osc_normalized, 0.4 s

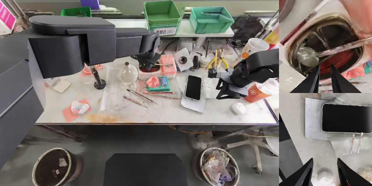R 477 -294 96, 5 15 -99, 96 -27 0, 45. L 645 -4 58, 0 1 -100, -57 -82 -1, 19. Base. Camera 218 25 538, 51 2 -86, 1 -100 -2

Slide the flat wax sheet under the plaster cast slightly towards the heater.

[0.000, 0.000, 0.000, 0.000, 0.000, 0.000, 0.10, 0.004, -0.010, 0.011, -0.006, -0.001, -0.002, 0.62, 0.000, 0.000, 0.000]
